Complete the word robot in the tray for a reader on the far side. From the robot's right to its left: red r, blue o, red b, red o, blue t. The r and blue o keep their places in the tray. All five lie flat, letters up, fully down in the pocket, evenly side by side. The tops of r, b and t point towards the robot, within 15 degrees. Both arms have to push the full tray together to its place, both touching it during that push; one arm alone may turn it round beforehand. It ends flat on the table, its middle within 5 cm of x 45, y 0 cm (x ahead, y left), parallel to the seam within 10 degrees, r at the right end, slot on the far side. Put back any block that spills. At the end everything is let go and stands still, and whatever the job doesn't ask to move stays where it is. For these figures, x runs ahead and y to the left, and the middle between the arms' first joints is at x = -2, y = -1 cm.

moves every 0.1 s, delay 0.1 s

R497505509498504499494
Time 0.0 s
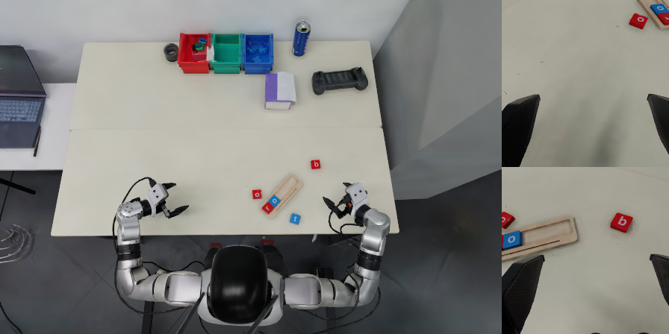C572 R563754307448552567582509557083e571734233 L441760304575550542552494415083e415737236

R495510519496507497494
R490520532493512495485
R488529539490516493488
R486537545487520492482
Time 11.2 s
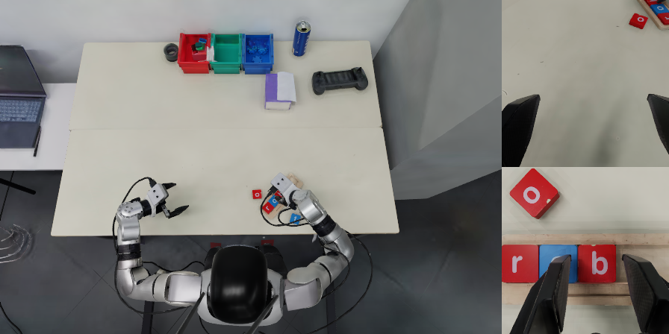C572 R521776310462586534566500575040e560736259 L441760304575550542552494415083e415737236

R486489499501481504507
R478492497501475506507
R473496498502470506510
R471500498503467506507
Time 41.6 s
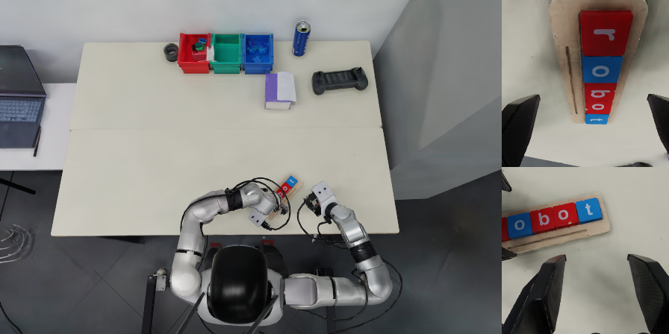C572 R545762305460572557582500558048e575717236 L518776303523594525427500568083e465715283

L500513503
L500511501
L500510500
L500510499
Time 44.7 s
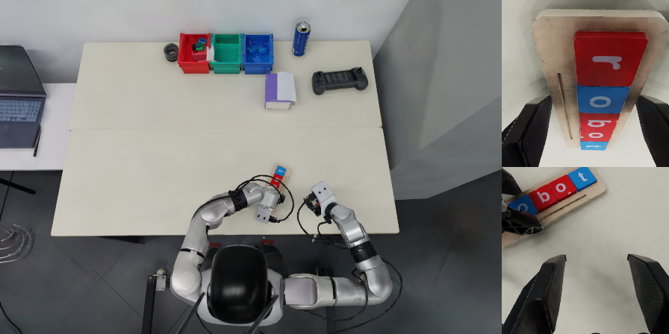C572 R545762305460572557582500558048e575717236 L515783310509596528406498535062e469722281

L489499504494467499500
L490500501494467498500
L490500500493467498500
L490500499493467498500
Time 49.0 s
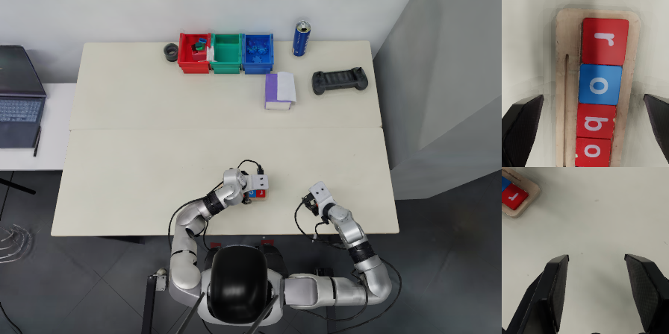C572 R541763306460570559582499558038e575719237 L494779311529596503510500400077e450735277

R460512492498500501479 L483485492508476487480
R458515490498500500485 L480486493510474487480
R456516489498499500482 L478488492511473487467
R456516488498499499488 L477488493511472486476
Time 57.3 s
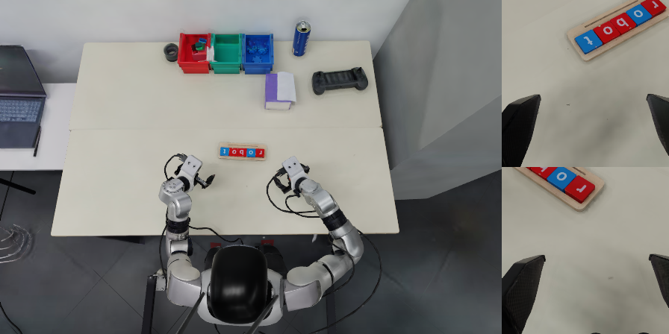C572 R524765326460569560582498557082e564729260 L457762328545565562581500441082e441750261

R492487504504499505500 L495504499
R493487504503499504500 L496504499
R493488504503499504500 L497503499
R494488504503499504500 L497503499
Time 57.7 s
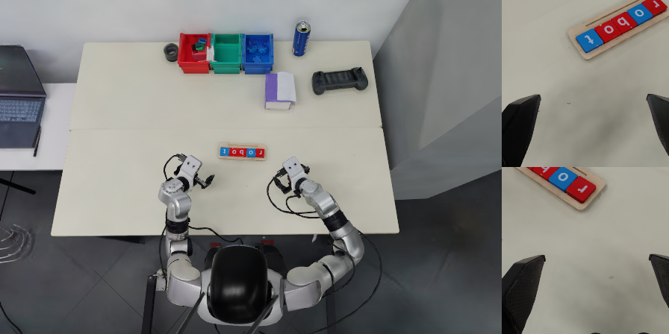C572 R524764326459568560582499557082e565729259 L457762328544565562581499442082e440750260

R495490503503499503500 L498502500
R496493502502499502500 L498501500
R498496501
R499498501
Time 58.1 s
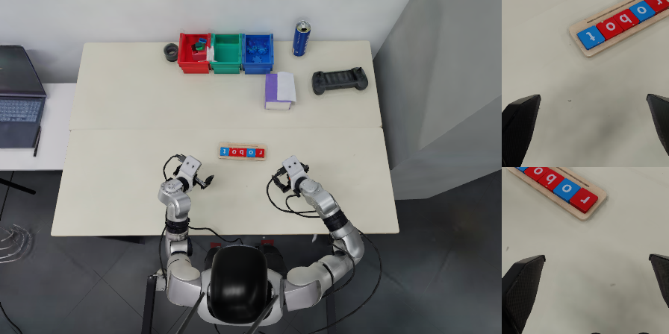C572 R523762327457566562582500558082e565729260 L456763328544566561582499443082e440750260

hold
hold
hold
hold
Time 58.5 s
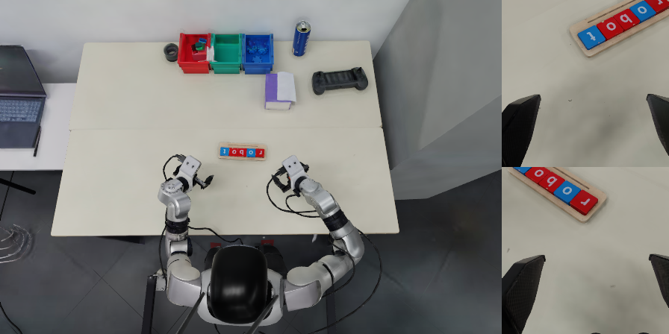C572 R522761327456565562582500558082e565729260 L456763328544566562582499443082e440750260

hold
hold
hold
hold
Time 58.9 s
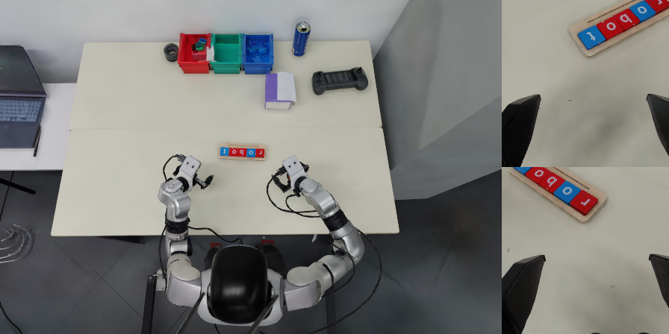C572 R522761327456565562582499558082e565729260 L456763328544566561582499443082e440750260

hold
hold
hold
hold
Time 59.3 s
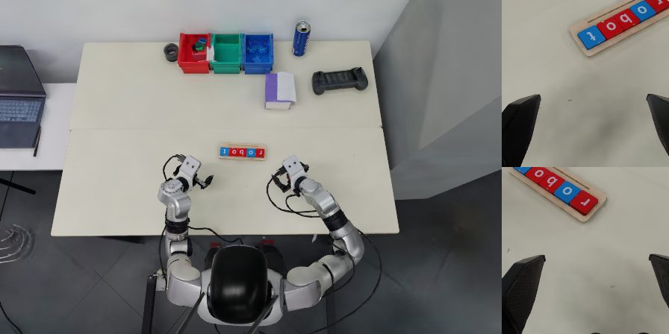C572 R522761327456565562582499558082e565729260 L456763328544566561582499443082e440750260

hold
hold
hold
hold
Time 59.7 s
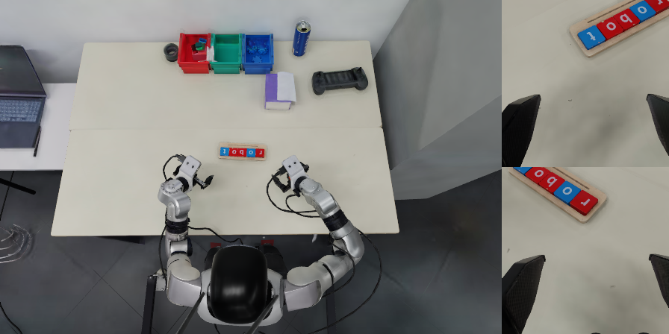C572 R522761327456565562582499558082e565729260 L456763328544566561582499443082e440750260

done
